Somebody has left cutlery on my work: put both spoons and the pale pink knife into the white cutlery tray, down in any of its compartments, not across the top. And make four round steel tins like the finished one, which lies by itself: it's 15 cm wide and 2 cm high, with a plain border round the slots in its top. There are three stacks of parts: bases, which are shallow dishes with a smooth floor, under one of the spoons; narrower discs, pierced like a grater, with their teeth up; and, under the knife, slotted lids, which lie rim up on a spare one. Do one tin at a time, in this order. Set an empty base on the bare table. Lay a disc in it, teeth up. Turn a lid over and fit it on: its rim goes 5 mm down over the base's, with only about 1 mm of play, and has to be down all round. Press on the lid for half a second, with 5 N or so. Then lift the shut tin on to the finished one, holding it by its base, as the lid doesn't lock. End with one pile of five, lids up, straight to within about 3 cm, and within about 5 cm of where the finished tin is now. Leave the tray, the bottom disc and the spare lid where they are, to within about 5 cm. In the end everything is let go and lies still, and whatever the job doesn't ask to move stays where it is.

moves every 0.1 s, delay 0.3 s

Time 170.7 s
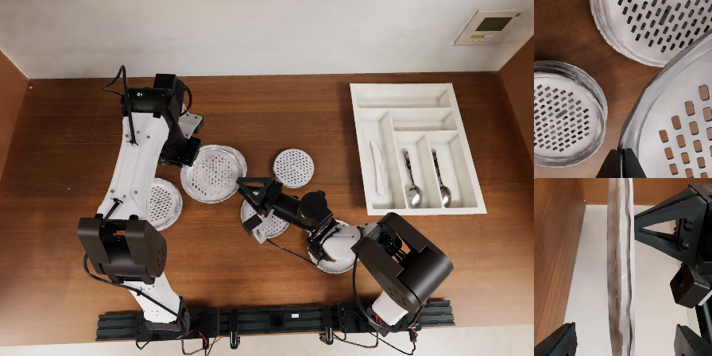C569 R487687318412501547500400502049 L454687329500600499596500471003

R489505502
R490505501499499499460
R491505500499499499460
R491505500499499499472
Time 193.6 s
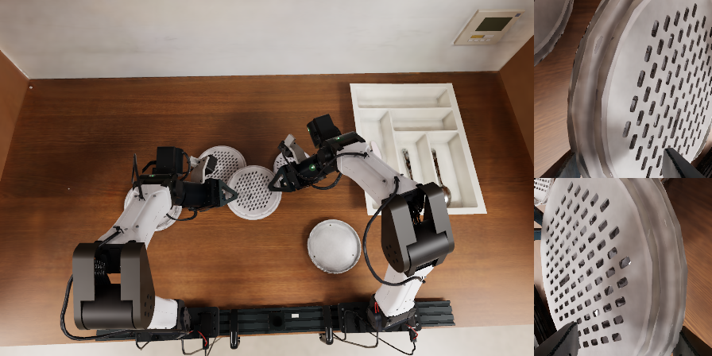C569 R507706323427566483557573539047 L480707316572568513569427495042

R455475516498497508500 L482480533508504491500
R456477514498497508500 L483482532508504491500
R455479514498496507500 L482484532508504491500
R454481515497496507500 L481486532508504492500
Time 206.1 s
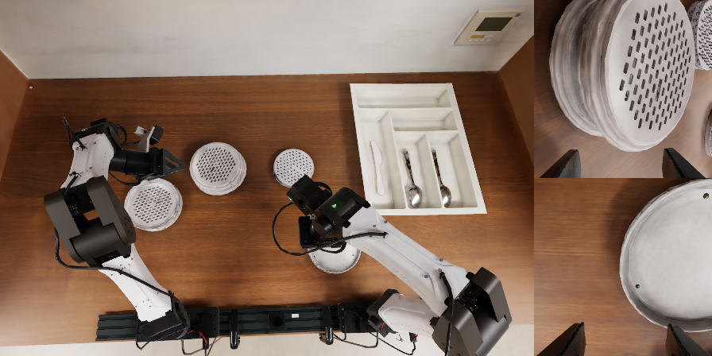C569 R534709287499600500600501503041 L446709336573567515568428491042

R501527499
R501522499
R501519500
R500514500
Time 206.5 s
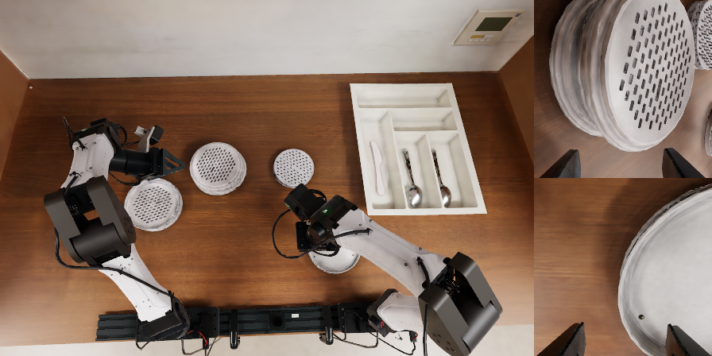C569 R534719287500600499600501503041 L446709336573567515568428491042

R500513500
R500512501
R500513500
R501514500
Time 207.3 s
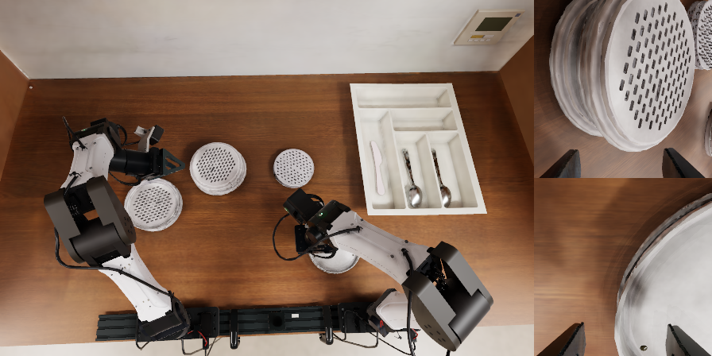C569 R534726286500600499600500503041 L446709336573567515568428491042

R500506500
R500506501
R500505500
R500505500
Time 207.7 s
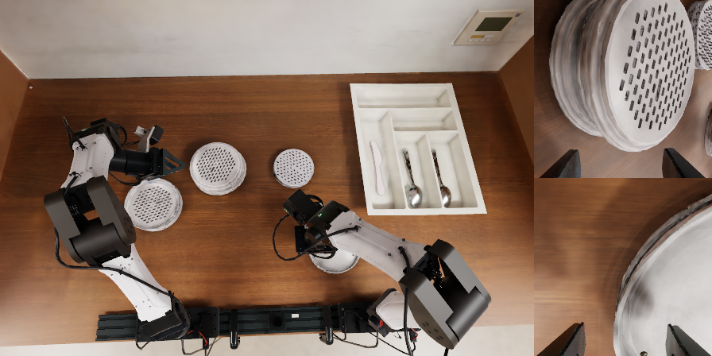C569 R534726286500600498600500503041 L446709336573567515568428491042

R500504500
R500502501
hold
hold
hold
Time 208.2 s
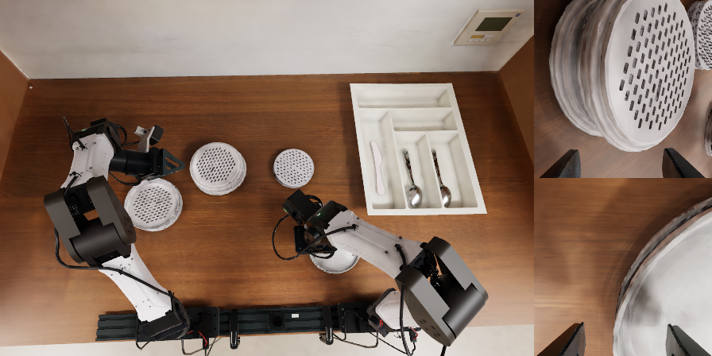C569 R534728286501600498600499503041 L446709336573567515568428491042

hold
R499500500500500500460
R499500500500500500460
R499499500500501500486
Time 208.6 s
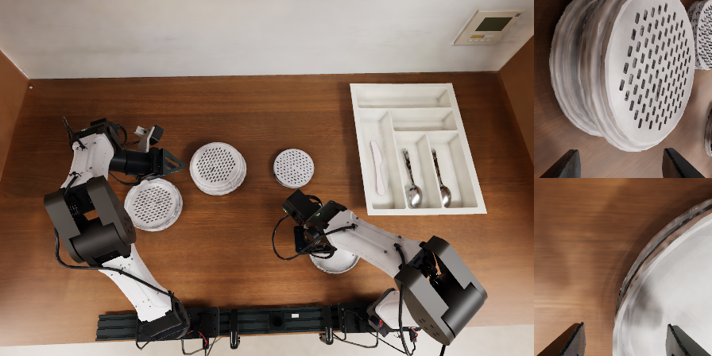C569 R534728286501600497600499504041 L446709336573567515568428491042

hold
hold
hold
R499494501
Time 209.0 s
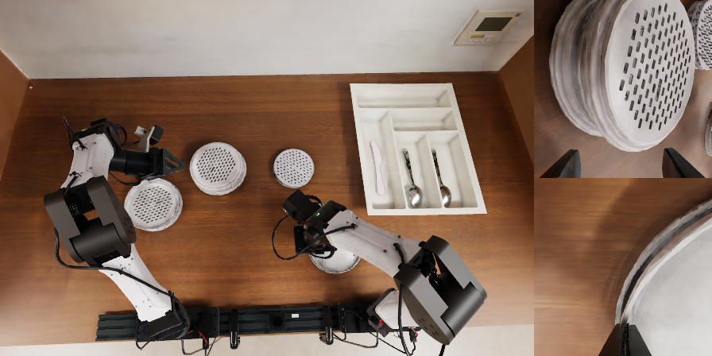C569 R534728286501600497600499504002 L446709336573567515568428491042

R499490501
R489484505
R477479510503500502499
R462483514504500503499
R457491512
R461497509
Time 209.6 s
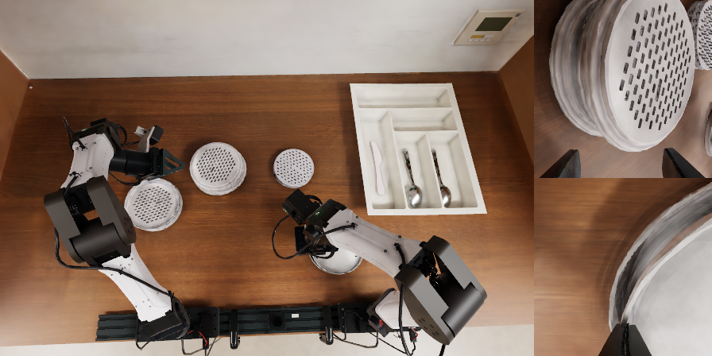C569 R533725287502600496600498504002 L446709336573567515568428491042

R461497509
R458497510501503501499
R454497511501503501499
R467497508
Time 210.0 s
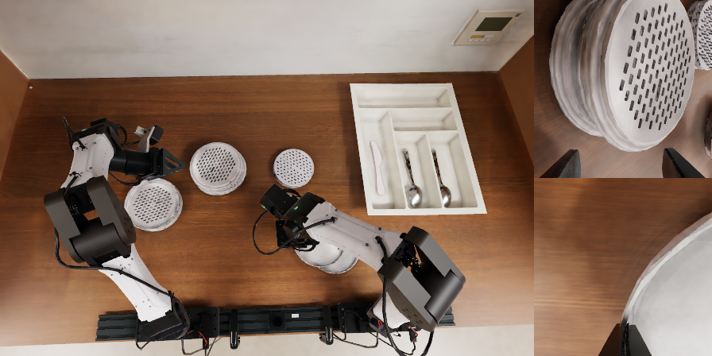C569 R520724290501600497600499506002 L446709336573567515568428491042

R466498507
R463497508
R457498509
R456498509
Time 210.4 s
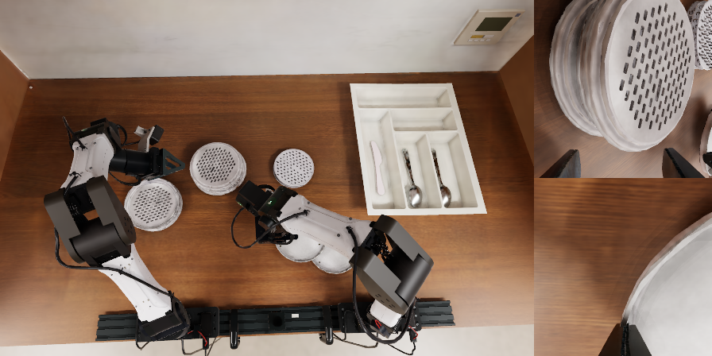C569 R509724293501600497600499505002 L446709336573567515568428491042

R455499509
R464499506
R467499505
R471498504
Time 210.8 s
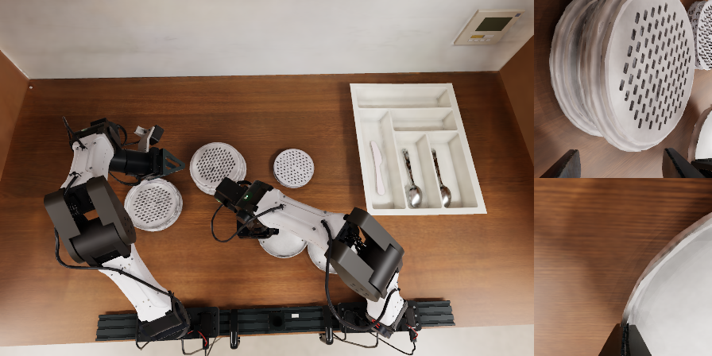C569 R495725297501600497600499505002 L446709336573567515568428491042

R470498505
R476502503
R480504502
R485505501
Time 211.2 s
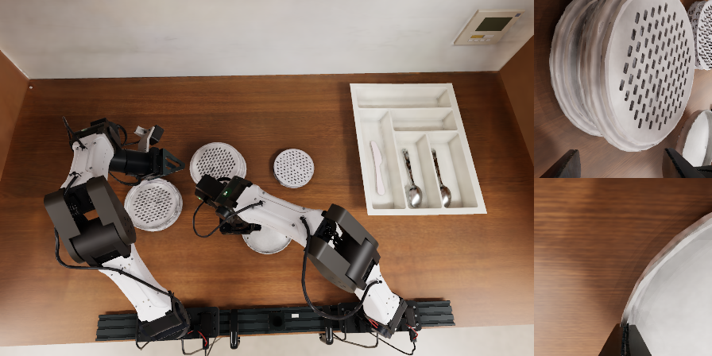C569 R486725299501600498600499504002 L446709336573567515568428491042

R490506499
R492506499
R493506499
R494508498
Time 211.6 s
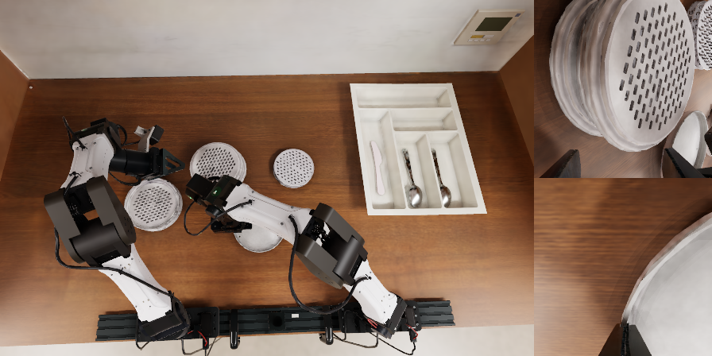C569 R482728300501600498600499504002 L446709336573567515568428491042

R494506499
R495505498
R497506497
R497506497
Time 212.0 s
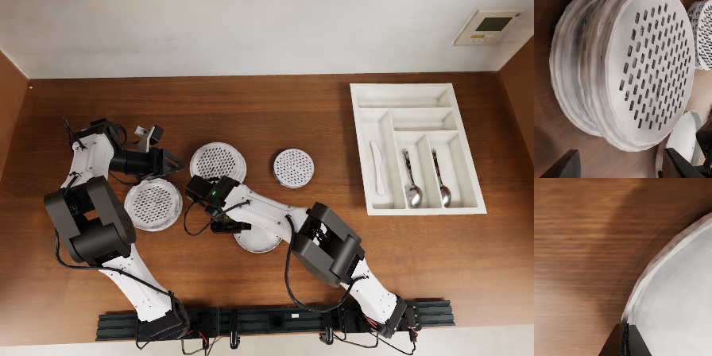C569 R482729300501600498600499504002 L446709336573567515568428491042

R498505496
R498505496
R499505496
R498505496
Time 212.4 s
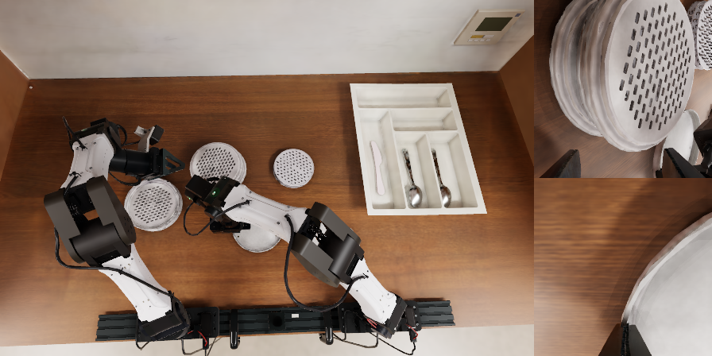C569 R481730300501600498600499504002 L446709336573567515568428491042

R498504496
R499504496
R499502498
hold
hold
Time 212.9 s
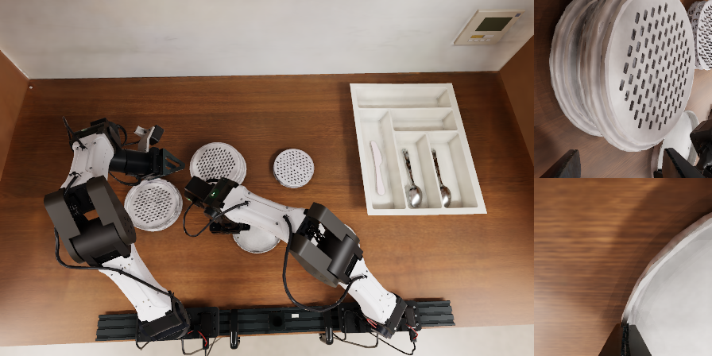C569 R481731299501600498600499504002 L446709336573567515568428491042

hold
R501500500500500500523
R501499500500500500523
R501494500500500500514
